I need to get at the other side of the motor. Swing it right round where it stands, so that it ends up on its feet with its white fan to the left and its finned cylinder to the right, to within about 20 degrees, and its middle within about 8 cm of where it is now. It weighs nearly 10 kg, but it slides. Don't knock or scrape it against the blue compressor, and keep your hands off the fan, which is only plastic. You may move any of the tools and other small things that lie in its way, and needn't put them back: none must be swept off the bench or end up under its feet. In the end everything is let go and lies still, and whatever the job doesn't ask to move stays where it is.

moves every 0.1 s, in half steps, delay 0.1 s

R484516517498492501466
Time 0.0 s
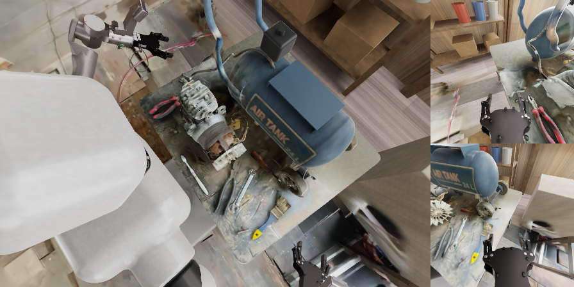C575 R573685215540557572587500451070e467662168 L456687397580557520526498403071e378671308

R468532535496484499466
R433552561498474501477e474468478
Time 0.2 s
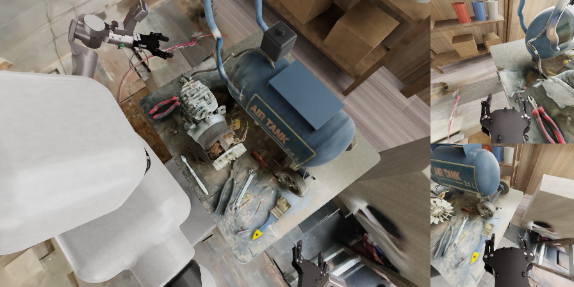C575 R570688218536558573590499456042e466661167 L456687397580557520526498403071e378671308

R410562575501468502494e467458469
R387566575500462508500
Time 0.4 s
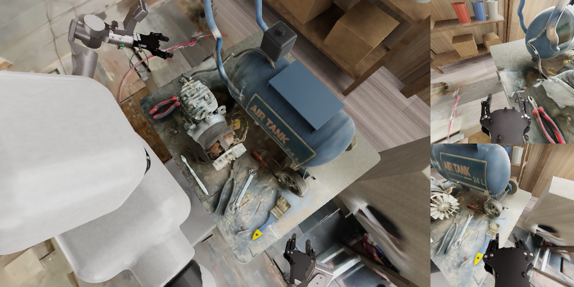C575 R565692224531557576593498463037e464659166 L456687397580557520526498403071e378671308

R385558575500458508500
R382550572500452506500e517462456
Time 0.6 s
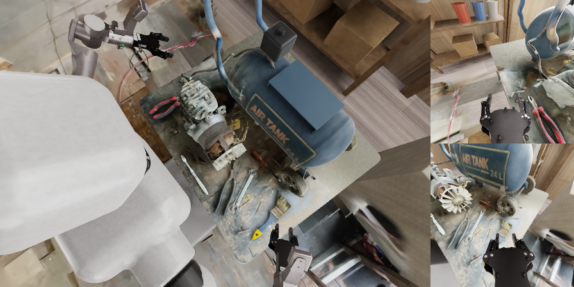C575 R554698232519558579597500477036e462655164 L456687397580557520526498403071e378671308

R379544569502448506500e539458444
R373546560500446508500
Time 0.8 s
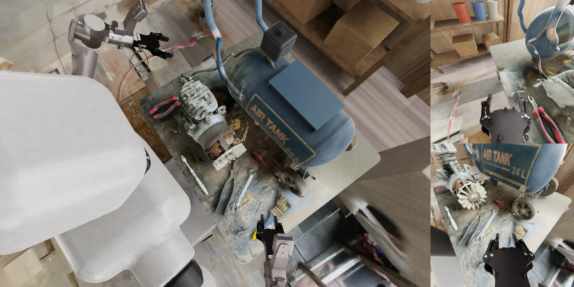C575 R542702240504557582600501494036e464652160 L456687397580557520526498403071e378671308

R373544558500446506500
R372534556499450504500e558482468
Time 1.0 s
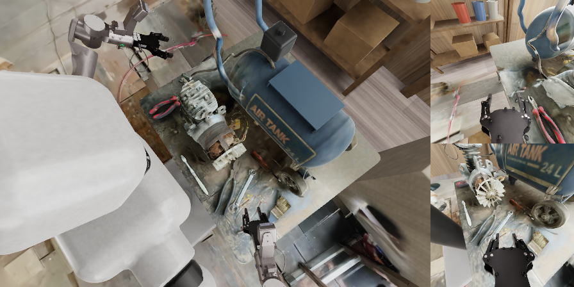C575 R529707246487558581599504513036e468650156 L456687397580557520526498403071e378671308

R372526556499452504500e568480468
R373520545499454502500
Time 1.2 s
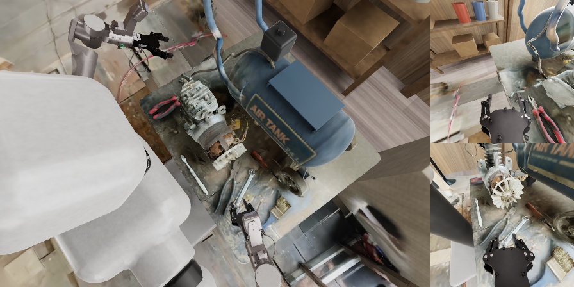C575 R517711251473558577595505530036e474649154 L456687397580557520526498403071e378671308

R387514542500460500500
R414506533499470498500e550498493
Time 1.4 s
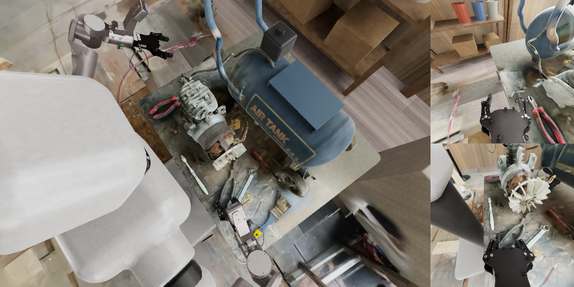C575 R505713256461558571589506544036e479648152 L456687397580557520526498403071e378671308

R436500525499476498500e551494491
R465500509498486499500
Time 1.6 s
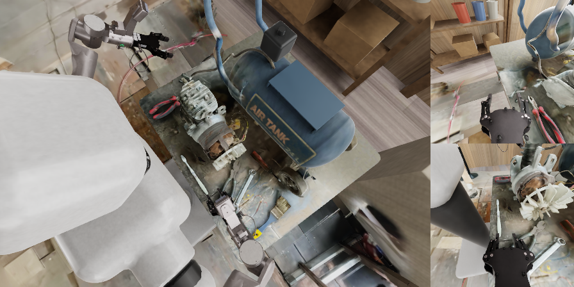C575 R495714259453559566584505554036e484648152 L456687397580557520526498403071e378671308

R488498503
hold
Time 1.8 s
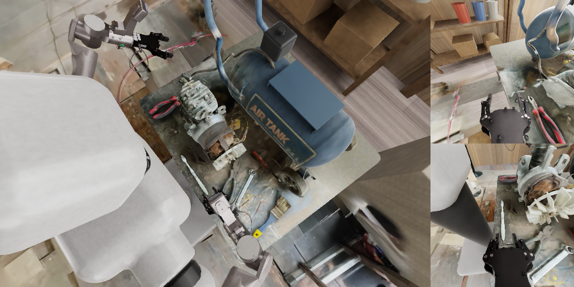C575 R494714260452559565583505556036e485648151 L456687397580557520526498403071e378671308

hold
hold
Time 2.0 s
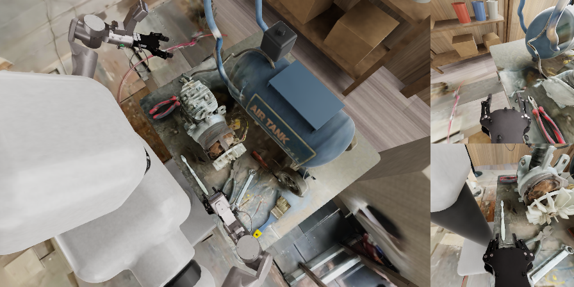C575 R494713260452559565583505556036e485648151 L456687397580557520526498403071e378671308

hold
R482514519500500500495
R466528536500500500495
R459532542
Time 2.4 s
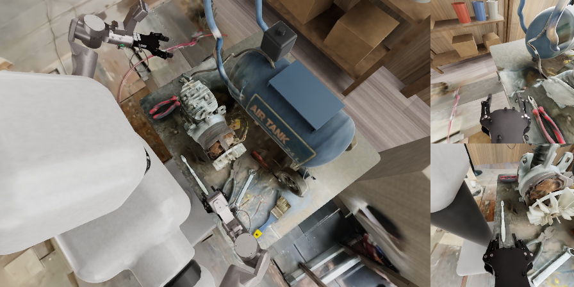C575 R491716263453560565583505556032e485650153 L456687397580557520526498403071e378671308

R466532538
R479526524
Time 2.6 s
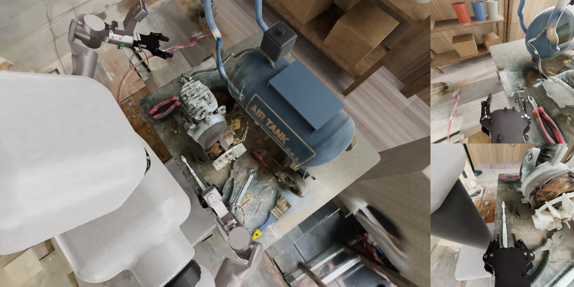C575 R488719266453560565583505556032e484652155 L456687397580557520526498403071e378671308

R490518511
R499510504
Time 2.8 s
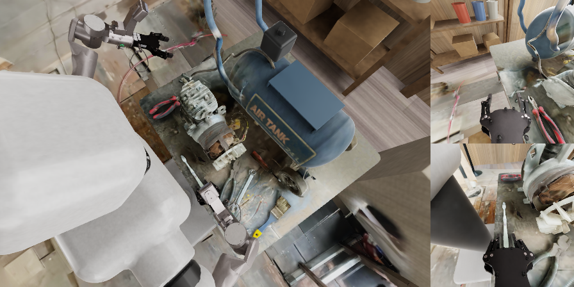C575 R486721267452559565583505556032e484654156 L456687397580557520526498403071e378671308

R499504502
hold
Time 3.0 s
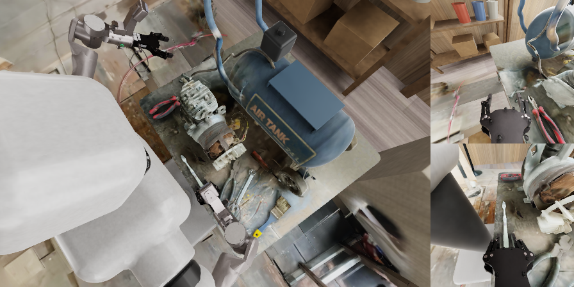C575 R486722268452559565583505556032e484655157 L456687397580557520526498403071e378671308

hold
hold
R500500500502500499468
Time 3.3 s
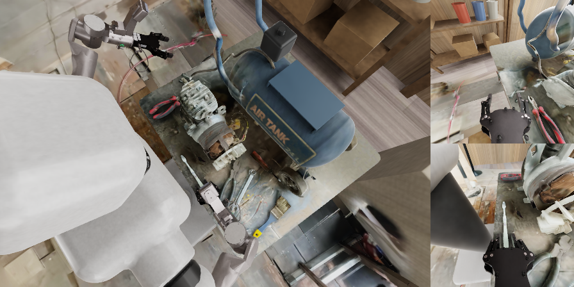C575 R486722268452559565583505556032e484655157 L456687397580557520526498403071e378671308

R500500500500500500468
R500502500500500500481
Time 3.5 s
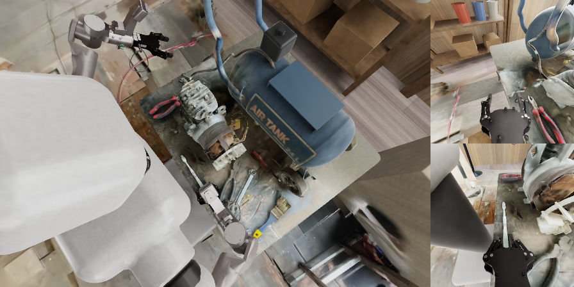C575 R486722268453559565583505556016e484655157 L456687397580557520526498403071e378671308

R500502500500500500489
R500502500500500500489
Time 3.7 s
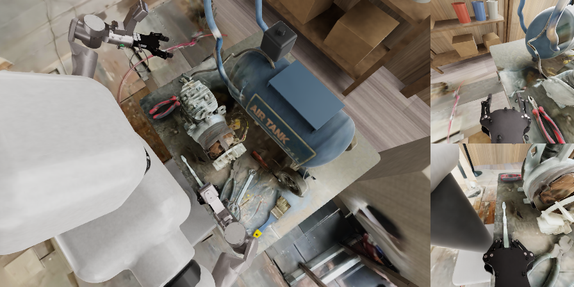C575 R486722268452559565583505556012e484655157 L456687397580557520526498403071e378671308

R500502500500500500489
R502500499
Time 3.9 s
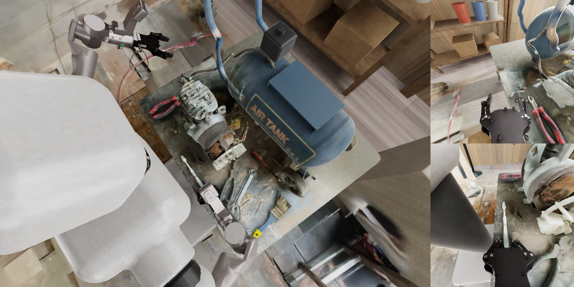C575 R486722268452559565583505556012e484655157 L456687397580557520526498403071e378671308

R501500498
R501498498
R501494498
R509480487
R517466479
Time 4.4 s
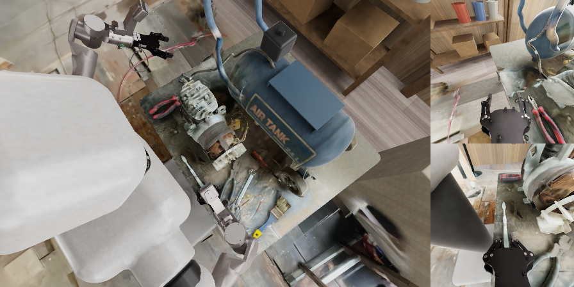C575 R487721267453559565583505556012e484654156 L456687397580557520526498403071e378671308

R531460461
R541460444
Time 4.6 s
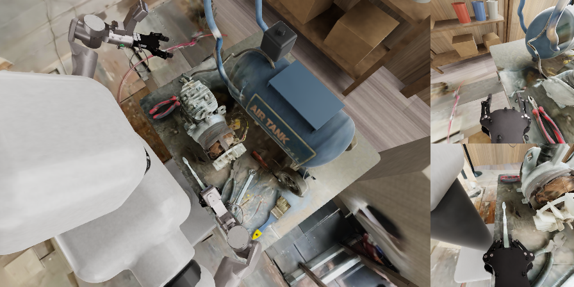C575 R489718265452559565583505556012e484652154 L456687397580557520526498403071e378671308

R527476460
R507492486e512484489
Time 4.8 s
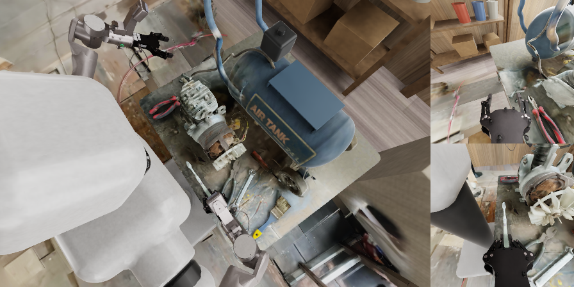C575 R493715259453559565583505555012e485647151 L456687397580557520526498403071e378671308

R496494501e509494496
R496494501
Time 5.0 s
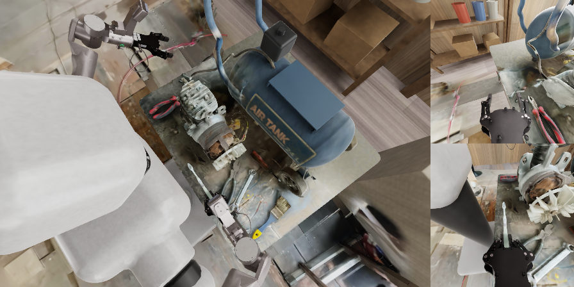C575 R493715258453559565583505555012e486646150 L456687397580557520526498403071e378671308

R497494503
R499494502
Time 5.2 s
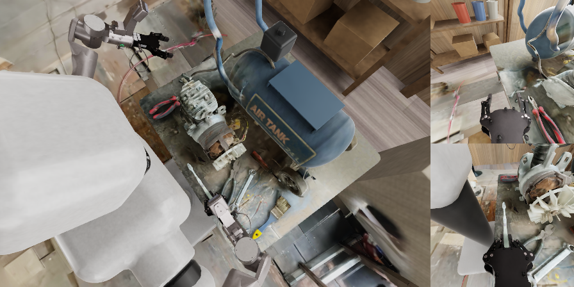C575 R493714258453559565583505556012e486646150 L456687397580557520526498403071e378671308

R499496502
hold
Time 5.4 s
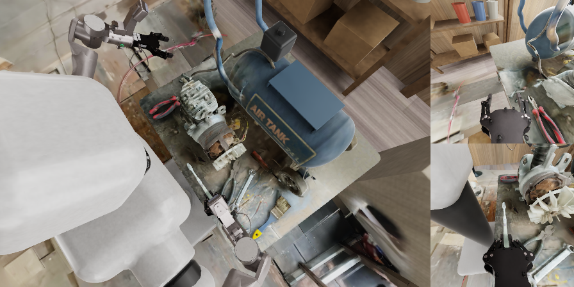C575 R493714259453559565583505556012e486646150 L456687397580557520526498403071e378671308

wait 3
R514502482501504502490
R526502464502510506490
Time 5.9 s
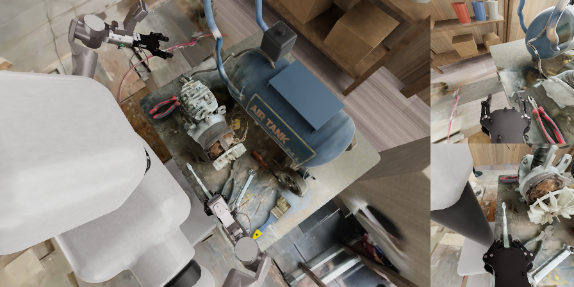C575 R493713258453558566583504556012e486646150 L456687397580557520526498403071e378671308

R546508432497520505490
R558508415497526505490
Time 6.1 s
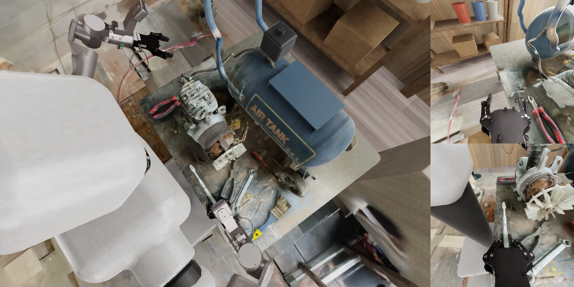C575 R498713253455556569586506551012e484642148 L456687397580557520526498403071e378671308

R569506408492536502490e457438476
R574506410489542499490e442444484
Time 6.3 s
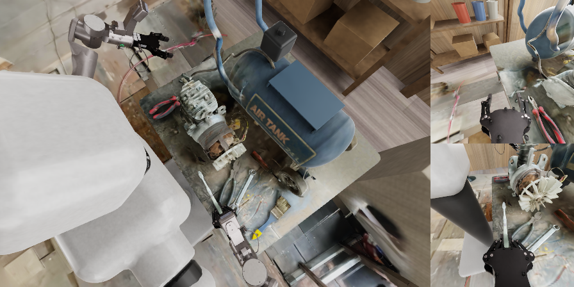C575 R503713246461556573590507543012e480638146 L456687397580557520526498403071e378671308

R574504442495550497490
R578506473499556498490
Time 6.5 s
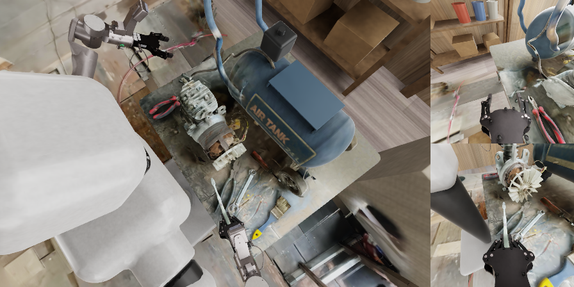C575 R511713239473559577596506528012e475633145 L456687397580557520526498403071e378671308

R574510499502558499490
R574516514502558499490
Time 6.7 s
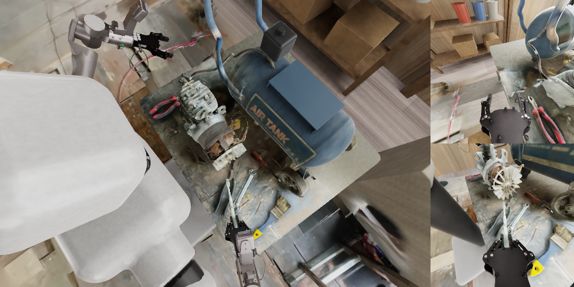C575 R519714237490559580599506508012e468633147 L456687397580557520526498403071e378671308

R565522520502552499490
R560526524500546500490
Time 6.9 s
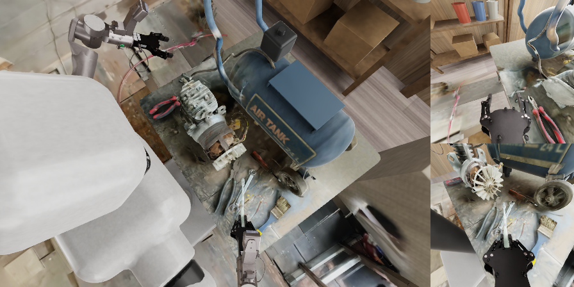C575 R526716239507558581599505488012e462636150 L456687397580557520526498403071e378671308

R546526519498536501490e463540541
R533520516500526500490e470534537
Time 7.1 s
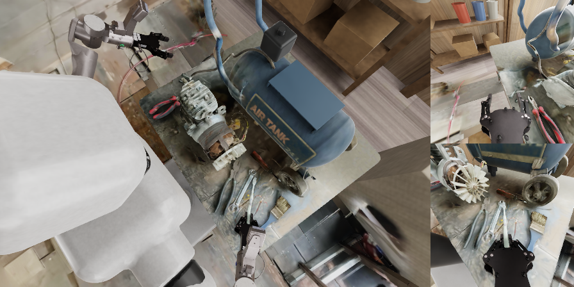C575 R532719240519559578596505473012e458640154 L456687397580557520526498403071e378671308

R519512510500514500490
R507512502
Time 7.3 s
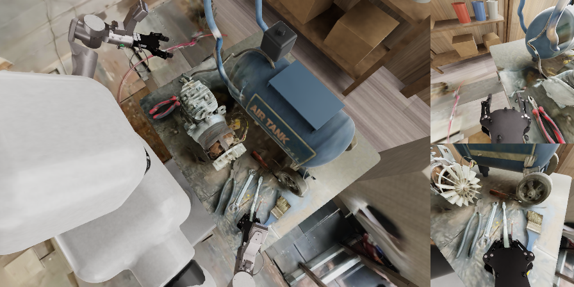C575 R535720242525559577594505466012e456643157 L456687397580557520526498403071e378671308

R502508499
R501506498
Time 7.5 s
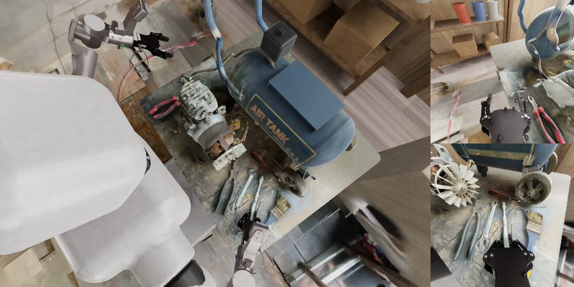C575 R535721242526559576594505465012e456643157 L456687397580557520526498403071e378671308

R501504498
R499504498
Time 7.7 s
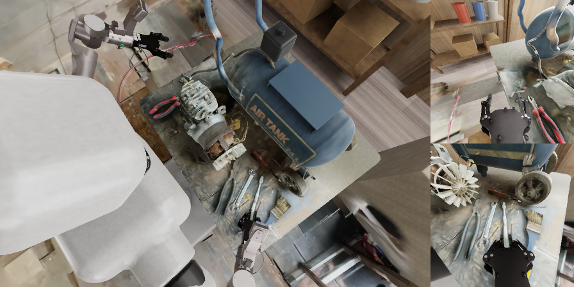C575 R535721242526559576593505465012e456644158 L456687397580557520526498403071e378671308

hold
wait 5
R500500500500500500525 L503502489501502498466
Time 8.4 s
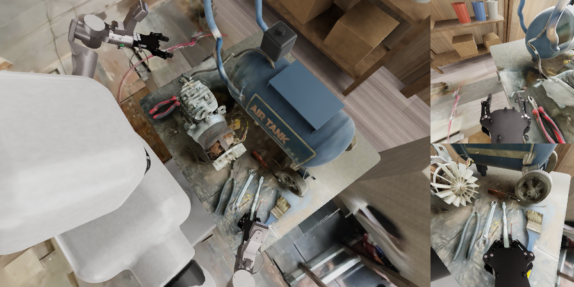C575 R535722242526559576593505465012e456644158 L456687397580557520526498403071e378671308

R500500500500500500525 L507506478505504497466
R501492504500500500519 L512508460508506492477e478488456
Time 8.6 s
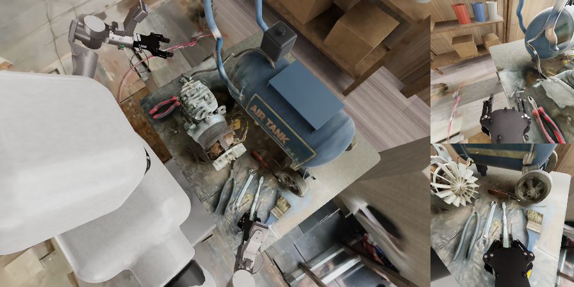C575 R535722242526559576593505465024e456644158 L457687396581556520525499403052e378671307

R503484505 L517508446509506487493e471482444
R507468525503486495500 L516510426508506483500
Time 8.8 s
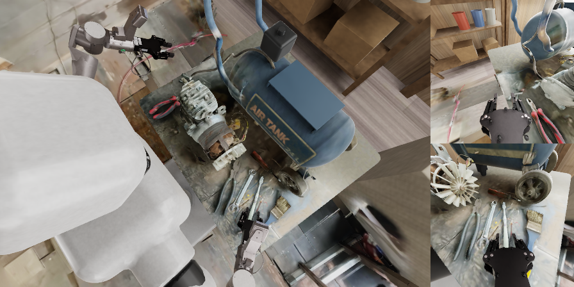C575 R536721243526560576593505464035e457644157 L459687391584550521523503403037e376670300

R508460539506472490500 L519502414508508477500
R516444570508450483500 L518498411508508475500
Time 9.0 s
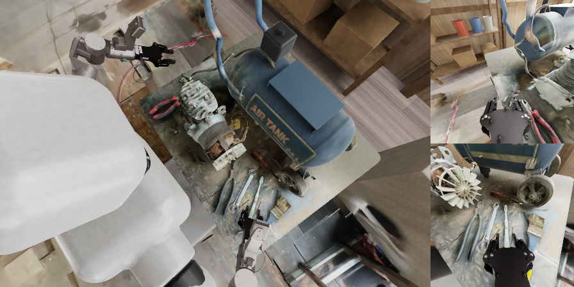C575 R535718245522558578595504471035e459644156 L461687384587544520521504402037e376669294

R518434592507434480500 L516496409506506474500e482464416
R519424605507430473500 L511496408504506474500e470454425
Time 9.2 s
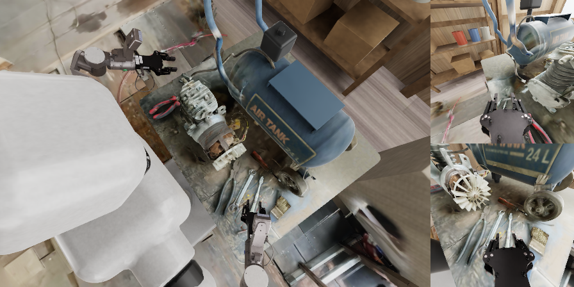C575 R536713253508555583599500490035e469647154 L463686376592534519518506402037e377668284

R515422606507430473500 L506506405503508479500
R511414605507430471500 L507502407501508479500
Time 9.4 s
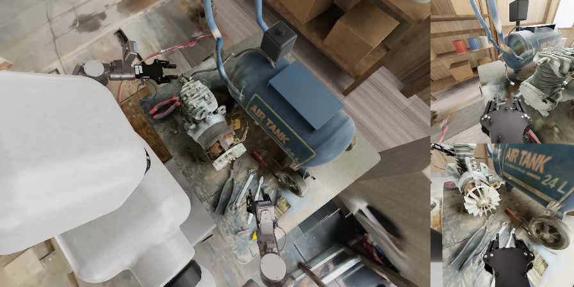C575 R537704266487553584597490521035e489652155 L464685364596523517516507402037e375663275

R515404604506432467500 L509500409501508479500e481454449
R508400601507434463500 L510500411499508482500e469448461
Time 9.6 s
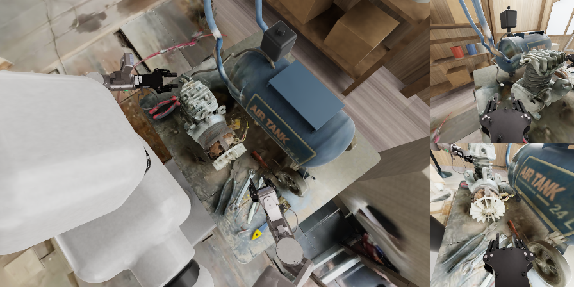C575 R537695276472554580587480544035e506655160 L466683356598514515514507401037e374659270

R503396598508436459500 L510506404496508486500
R487408602507438457500e638490602 L511506408496506486500
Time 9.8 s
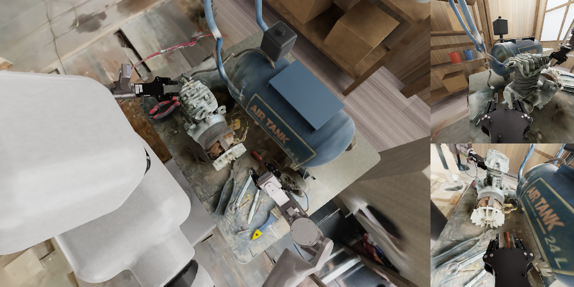C575 R537688283463556575576472558035e518655166 L467684349599510512511507401037e372655266

R475418610509438456500e624488625 L514506410495506487500e480454472
R457448613505438457500 L516512411493504489500e471452483
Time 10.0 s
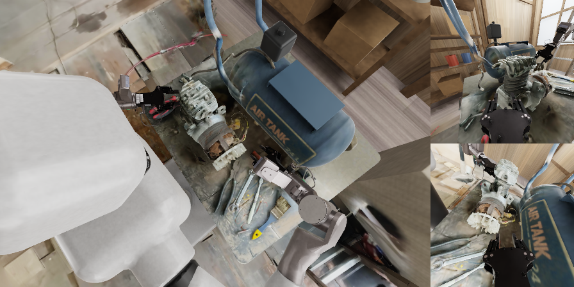C575 R534680293456560567556461573035e530655177 L468683340599505510510506401037e372652262

R443466622503440458500 L515520405492504492500
R428486620496438460500 L516522409492504492500
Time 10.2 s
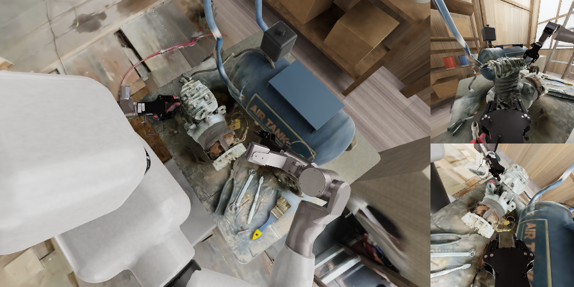C575 R529677304452567557533453582035e540654192 L470684331600501509509504400037e370648260

R426498614489438459500e585396674 L517522413492502492500e490472486
R439502599486444460500 L515516424492502492500e480474501
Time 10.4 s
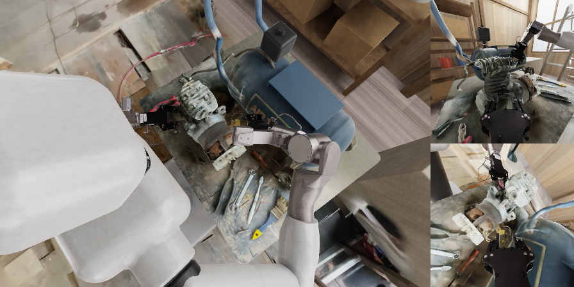C575 R521677316450574544508453588035e547649209 L472686322600498508508502400037e371645257

R448498586486452460500 L512514429492504494500
R465494563489464468500 L510510450495502497500
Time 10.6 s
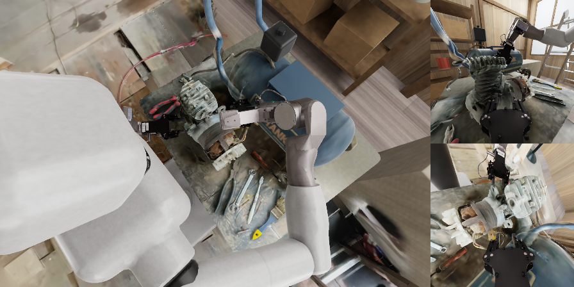C575 R514678326453583531485458589035e552638226 L473687315600495507507499400037e369643257

R477494545491474473500e495410592 L507506465495500497500e479488514
R493496522494488485500e498446546 L502504483e475492521
